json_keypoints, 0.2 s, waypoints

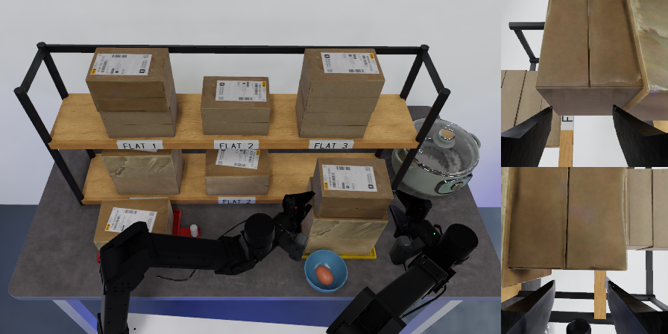R 295 -388 261, 91 41 -7, 8 1 100, 50. L 289 -171 256, 70 -71 1, 0 -1 -100, 58. Camera -246 -16 1084, 61 -1 -79, 2 -100 2
{"right": {"points": [185.9, -436.8, 269.4, 292.3, -387.8, 225.7, 297.6, -387.4, 296.0]}, "left": {"points": [204.5, -85.7, 254.9, 289.2, -171.2, 217.3, 288.9, -170.4, 294.9]}}

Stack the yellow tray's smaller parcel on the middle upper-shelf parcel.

{"right": {"points": [186.8, -427.6, 269.2, 291.9, -375.7, 226.0, 297.2, -375.2, 295.5]}, "left": {"points": [215.8, -96.5, 253.0, 297.9, -184.3, 214.2, 297.6, -184.2, 292.8]}}
